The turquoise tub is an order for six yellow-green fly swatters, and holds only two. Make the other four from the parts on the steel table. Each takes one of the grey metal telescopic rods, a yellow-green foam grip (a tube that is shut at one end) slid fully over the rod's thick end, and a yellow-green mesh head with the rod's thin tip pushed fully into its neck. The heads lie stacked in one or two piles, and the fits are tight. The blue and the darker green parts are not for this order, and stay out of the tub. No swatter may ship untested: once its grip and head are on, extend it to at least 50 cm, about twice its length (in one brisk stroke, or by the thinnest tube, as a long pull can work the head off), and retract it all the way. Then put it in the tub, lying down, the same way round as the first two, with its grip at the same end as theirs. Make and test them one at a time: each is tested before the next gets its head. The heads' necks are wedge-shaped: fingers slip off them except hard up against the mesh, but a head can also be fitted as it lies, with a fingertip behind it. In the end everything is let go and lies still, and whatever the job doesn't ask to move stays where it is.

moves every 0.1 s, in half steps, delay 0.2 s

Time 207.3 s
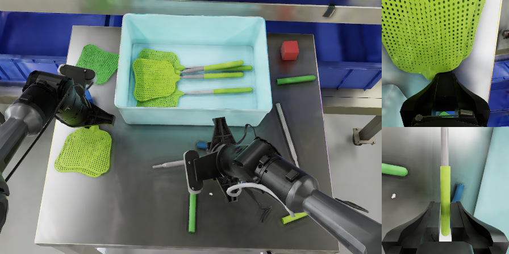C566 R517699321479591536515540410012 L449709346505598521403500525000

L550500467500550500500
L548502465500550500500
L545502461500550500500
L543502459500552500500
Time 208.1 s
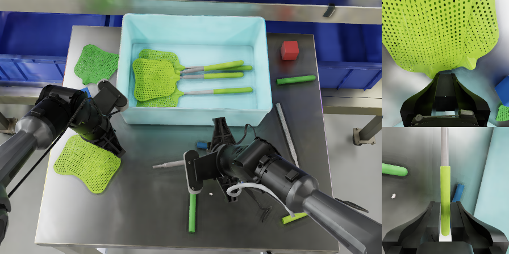C566 R517699321479591536515540410012 L462709336515598516431499573000

L528506442496550500500
L526506442496550500500
L524506440494550500500
L520508437494550500500
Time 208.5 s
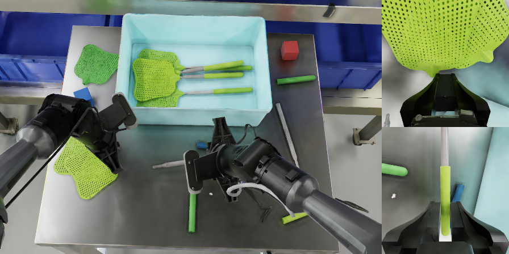C566 R517699321479591536515540410012 L466709329519597512457497590000

L517508449492534501500
L512508463492520501500
L510492473492506497514
L510476473491504493507
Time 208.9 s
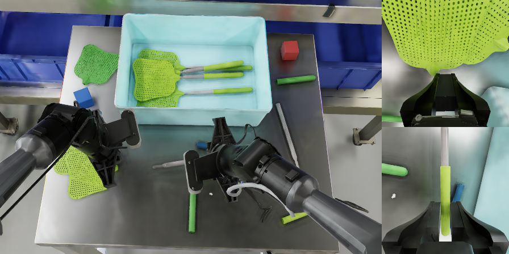C566 R517699321479591536515540410012 L467708324521597510476495597000

L489470463495502482517
L471474458496502474512
L469488462494500476509
R492502501 L476492468495502478518
